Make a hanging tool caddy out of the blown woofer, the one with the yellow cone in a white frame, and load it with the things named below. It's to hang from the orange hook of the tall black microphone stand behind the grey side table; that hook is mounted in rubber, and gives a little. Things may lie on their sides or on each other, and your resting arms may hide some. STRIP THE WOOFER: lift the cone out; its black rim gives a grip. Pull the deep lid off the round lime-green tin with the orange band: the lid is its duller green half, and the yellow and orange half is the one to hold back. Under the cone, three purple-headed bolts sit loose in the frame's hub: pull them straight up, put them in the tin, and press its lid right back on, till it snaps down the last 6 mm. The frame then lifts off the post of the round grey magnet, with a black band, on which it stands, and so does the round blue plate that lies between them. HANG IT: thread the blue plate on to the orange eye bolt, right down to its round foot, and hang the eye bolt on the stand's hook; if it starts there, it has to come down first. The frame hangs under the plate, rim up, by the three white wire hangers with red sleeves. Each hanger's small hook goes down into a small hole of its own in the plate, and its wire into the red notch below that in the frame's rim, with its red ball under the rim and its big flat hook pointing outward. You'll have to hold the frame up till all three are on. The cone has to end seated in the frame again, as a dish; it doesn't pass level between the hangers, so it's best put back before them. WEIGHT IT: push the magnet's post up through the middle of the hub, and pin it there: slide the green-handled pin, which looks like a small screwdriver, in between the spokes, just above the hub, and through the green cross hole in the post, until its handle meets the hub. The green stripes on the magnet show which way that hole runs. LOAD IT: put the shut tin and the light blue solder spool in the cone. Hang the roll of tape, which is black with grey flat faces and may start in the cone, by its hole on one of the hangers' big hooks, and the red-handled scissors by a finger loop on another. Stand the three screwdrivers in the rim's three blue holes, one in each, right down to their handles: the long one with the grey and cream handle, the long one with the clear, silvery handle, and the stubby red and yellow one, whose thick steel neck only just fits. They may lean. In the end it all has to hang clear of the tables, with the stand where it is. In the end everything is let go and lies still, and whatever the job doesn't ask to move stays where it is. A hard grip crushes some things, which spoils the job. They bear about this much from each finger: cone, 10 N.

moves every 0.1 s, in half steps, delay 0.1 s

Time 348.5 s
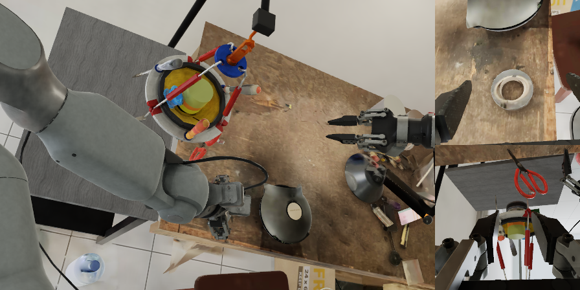C557 R640650328436574520471501404035e678564228 L610708293568573509504509400089e478617309

L504534507492490502500
L502532508492490502500
L503528510494490501500e515510502
L504522507496492500500e514506503
L500520507497494502500
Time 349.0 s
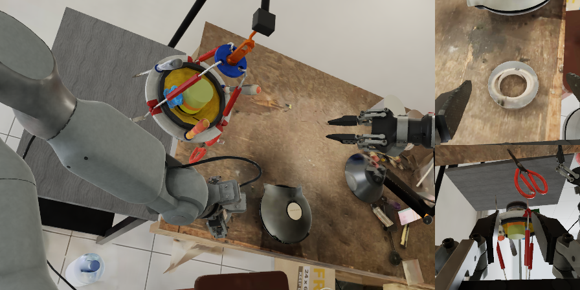C557 R640650328436574520471501404035e678564228 L611716295565575511514503401089e481623309

L500516504497496502500
L501514502497496502500
L501512502
L501510502497496499500
L502510503
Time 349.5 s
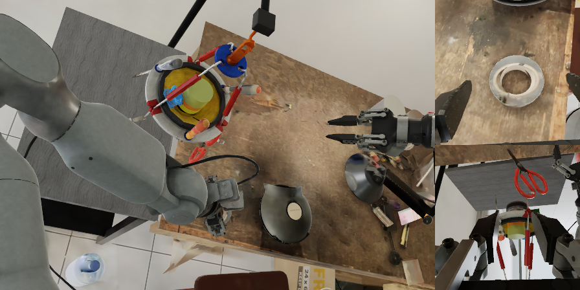C557 R640650328436574520471501404035e678564228 L611720296564576511517500401089e482625309

L502510503498496501500
L501506502
L502502496
hold
hold
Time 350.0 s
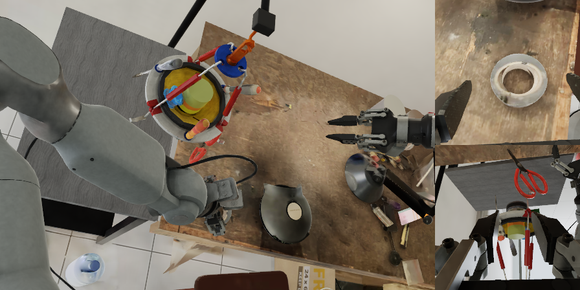C557 R640650328436574520471501404035e678564228 L611721297563576512519500402089e483626309

L508520498
L513534499
L509538499498498501500
L507532500
L507526500
L505522501e501526495
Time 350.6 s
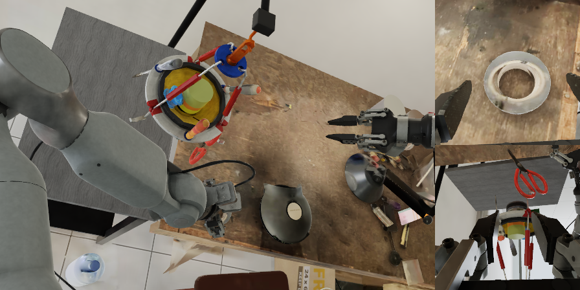C557 R640650328436574520471501404035e678564228 L614728296563577512520499402089e486631309

L503516501e496524493
L503514501
L504514502
L504514502
L504516500
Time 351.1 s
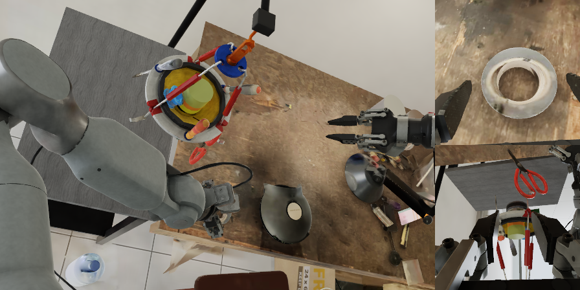C557 R640650328436574520471501404035e678564228 L615732297563577512520499402089e487635308

L502510499500500500460
L499504498500500500460e495510496
L499502498500500500460e495508496
L500502500500500500460
L500502500500500500460
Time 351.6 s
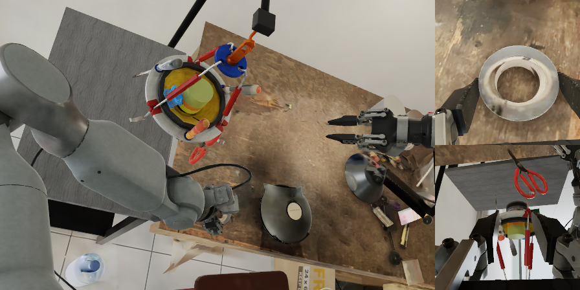C557 R640650328436574520471501404035e678564228 L615733297563576512520499402073e487636308

L500502500500500500460
hold
L497500499
L497500499
L500500500
L500472500
L500444500
L497436499509508499490
L492446495516514500490
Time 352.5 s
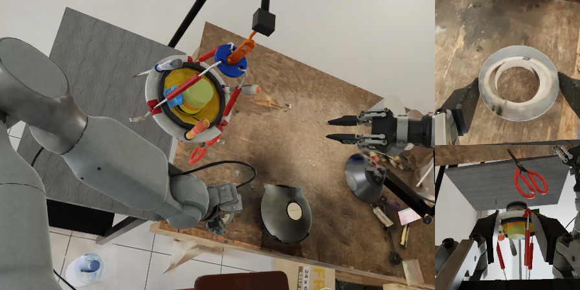C557 R640650328436574520471501404035e678564228 L615727296563577512520500402073e486634308

L483466487523520500490
L479476485526524501490
L472482484526524501490
L471482487528526499490
L468484486527526502490
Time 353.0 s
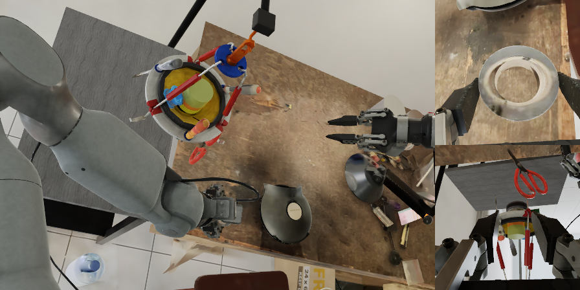C557 R640650328436574520471501404035e678564228 L611720294566573517501522402073e483624310

L465484489527526502490
L463484492528526499490
L459486494528524499490
L457488498526524501490e484448496
L454486502528524499490e482444494
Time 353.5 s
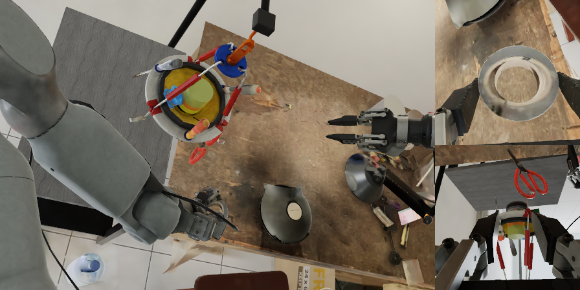C557 R640650328436574520471501404035e678564228 L602716292571568519479546413073e479614309

L447486509529524501490
L445486510528524499490
L443484514528522499490
L439486516529522501490
L440484518529522501490
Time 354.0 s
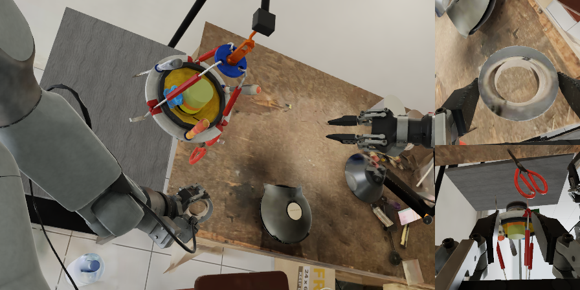C557 R640650328436574520471501404035e678564228 L590712294576562519462566435073e473601307

L438484521528522499490
L437482524528522499490e459456471
L438484529531520500490e461460470
L439482530531520500490
L439482530529520501490
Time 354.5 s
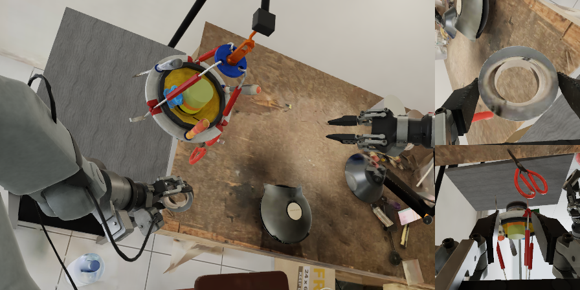C557 R640650328436574520471501404035e678564228 L576707298581556518452580465073e465590301

L438482533532520502490
L438480533532520502490
L438480533530518503490
L436480534532518502490
L438480533532520502490
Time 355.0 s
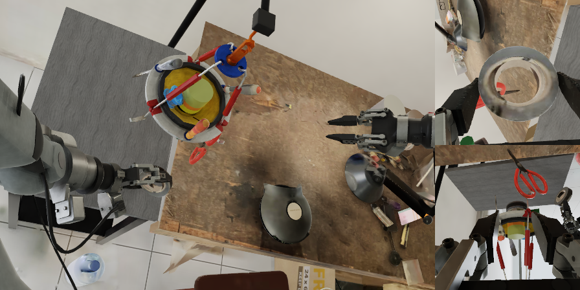C557 R640650328436574520471501404035e678564228 L561702305584552516448585498073e459580294

L436480534531520505490
L436478534531520505490e464476461
L438478533531518505490e458484458
L443478537531518505490
L448476534531520505490
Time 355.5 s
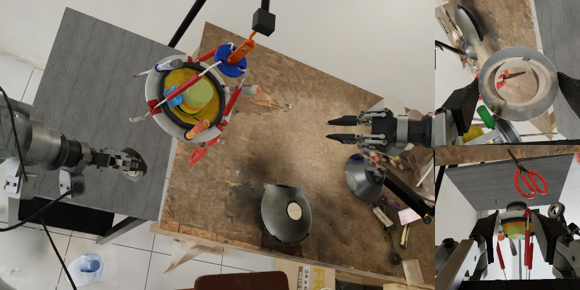C557 R640650328436574520471501404035e678564228 L547697311586550513448580532073e453574286

L455476537530520507490e477484467
L461478536530520510490e474486464
L474474542531520509490
L481472542530522510490
L492474540528522511490
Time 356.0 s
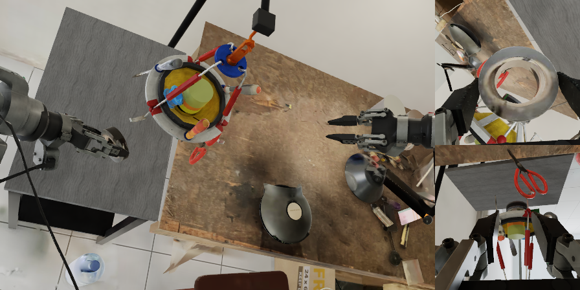C557 R640650328436574520471501404035e678564228 L537692319584554509453564561073e450569280

L497474542529520513490e497486483
L506482529519512507490e483500484
L512484523510504501490
L513494513
L512498512504504502490
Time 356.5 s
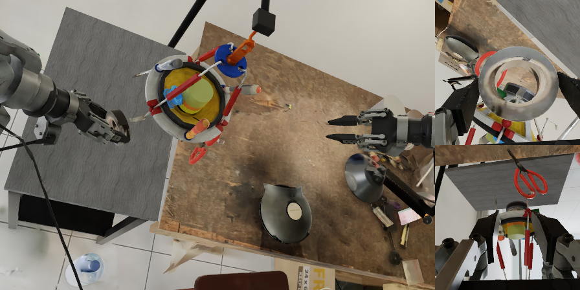C557 R640650328436574520471501404035e678564228 L538687326581558508457549576073e451566278

L510498508e492508498
L504498507e487510494
L502498503
hold
hold
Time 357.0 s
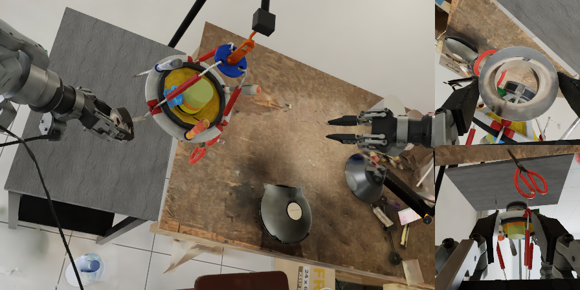C557 R640650328436574520471501404035e678564228 L539687327581559508458548577073e450567278

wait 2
L505502509
L511502514500498500490
L518502517
L523502514
L524502513
L524502513
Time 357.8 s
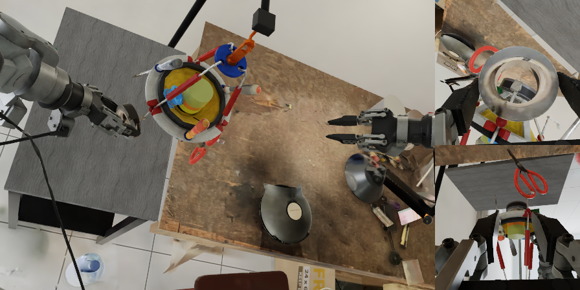C557 R640650328436574520471501404035e678564228 L543688330581558509457548576073e452568281

L521504511
L518506510
L511512507
L505516504
L504518502
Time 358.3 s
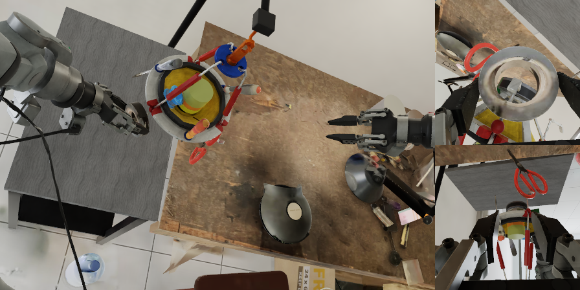C557 R640650328436574520471501404035e678564228 L547690332581558508457548577073e455570285

L504518502
L503510501500500500514e496512505
L501504502500500500512e493506500
L501500502500500500510
hold
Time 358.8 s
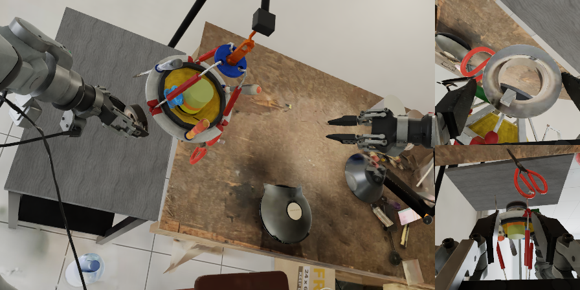C557 R640650328436574520471501404035e678564228 L548692333581558509457548576082e455572286

hold
hold
hold
L483488499
L467476496
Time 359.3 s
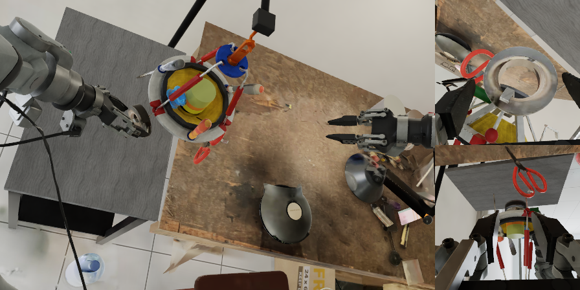C557 R640650328436574520471501404035e678564228 L547692332581559508457548576083e454572285

L457468498
L457466495
L443456495
L431446495
L422442498e444488419
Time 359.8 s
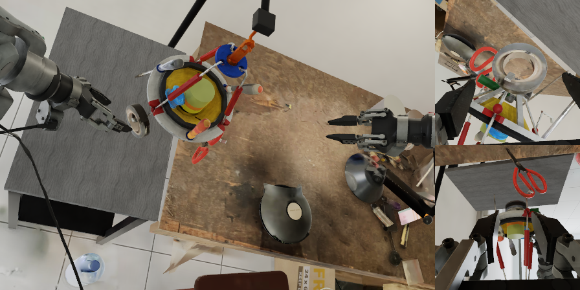C557 R640650328436574520471501404035e678564228 L535684331581559507458548576083e448568276

L419440498e440498413
L453460503
L487482506
L500496500
hold
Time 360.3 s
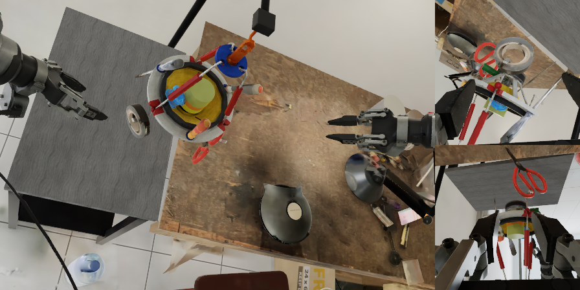C557 R640650328436574520471501404035e678564228 L523675330580559509457548576083e440566264

hold
hold
hold
hold
hold
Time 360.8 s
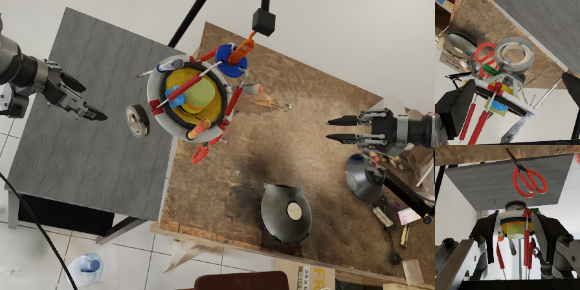C557 R640650328436574520471501404035e678564228 L523675330580559508457548576083e440566263

hold
hold
hold
hold
hold
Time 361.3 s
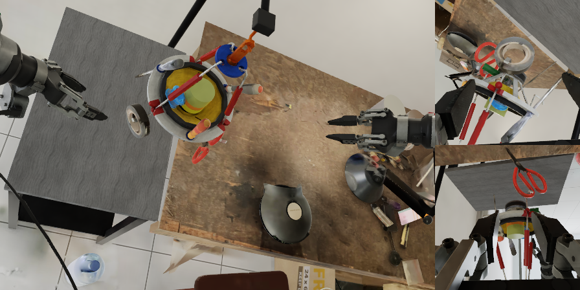C557 R640650328436574520471501404035e678564228 L523675330581559508457548576083e440566263

hold
hold
hold
hold
hold
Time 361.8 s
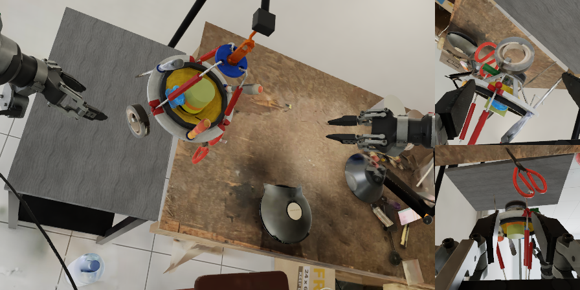C557 R640650328436574520471501404035e678564228 L523675330581559508457548576083e440566263

done
